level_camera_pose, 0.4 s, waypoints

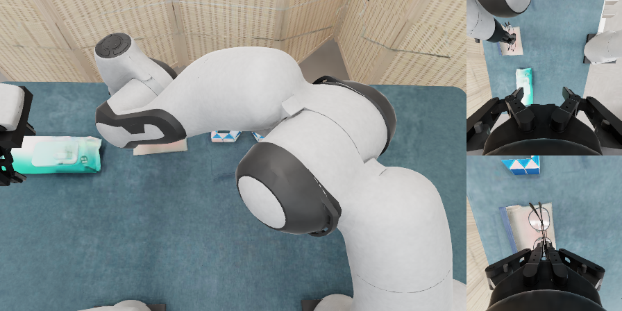R -235 823 424, -4 100 -2, -5 -3 -100, 6. L -388 580 247, 0 100 1, 3 1 -100, 85. Camera 903, 0 92 39, 100 0 0
R441706356496600498495497400006 L403645312500600501503501400085

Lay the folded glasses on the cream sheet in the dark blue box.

R440706359500600500496500400000
